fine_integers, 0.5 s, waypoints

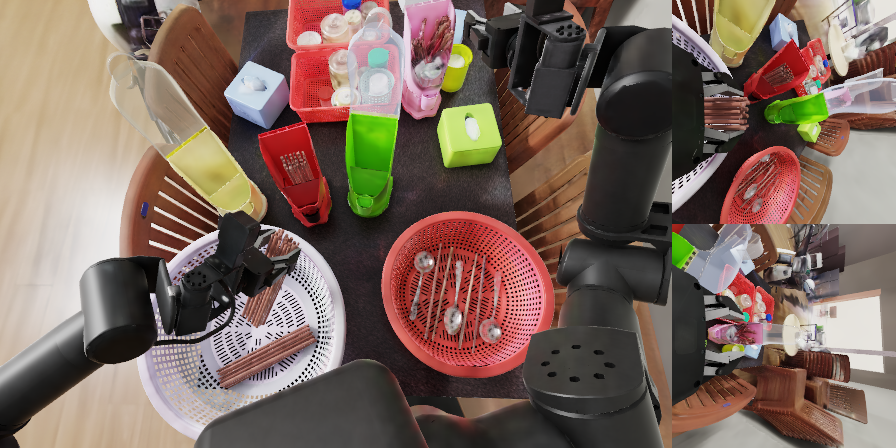R 543 -419 468, 89 -16 -42, -18 -98 0, 53. L 364 25 284, 41 -59 -69, -83 -55 -1, 54. Camera 131 -68 937, 34 -2 -94, -32 -94 -10
54254,-41877,46755,25555,-2286,16368,5305,36399,2519,28367,22908,-12340,9819,5449

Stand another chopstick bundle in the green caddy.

54254,-41877,46757,25555,-2293,16363,5248,41894,-8935,37929,20748,-9285,14250,1424
